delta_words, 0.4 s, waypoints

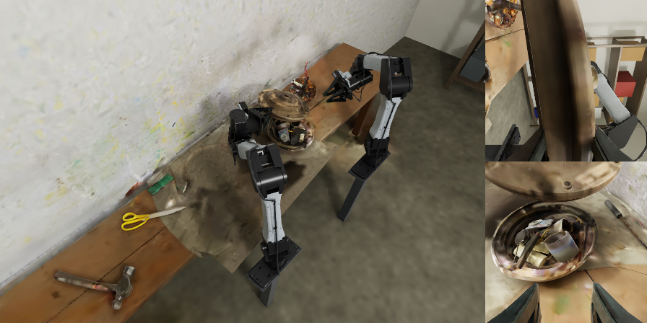R 370 1023 1109, -88 41 -26, -28 0 96, 37. L 105 958 951, 72 3 70, 3 -100 2, 28. Camera 1182, 0 80 60, 100 0 0

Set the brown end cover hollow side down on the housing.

R right 0 tipaway 0 close 1 L right 6 down 57 near 14 tipaway 3 cw 5 tipleft 1 close 28
